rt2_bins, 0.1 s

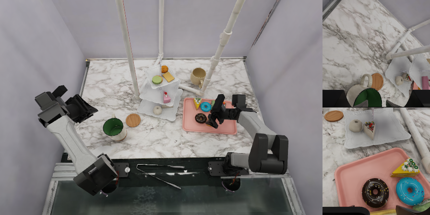R 264 -237 63, 38 67 -63, 87 -49 1, 74. L 210 344 243, 68 -23 -69, 31 -77 56, 32. Camera -167 42 961, 49 -1 -87, -1 -100 0

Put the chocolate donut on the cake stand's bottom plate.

0 128 129 127 128 129 128 0 128 128 128 128 128 128 144
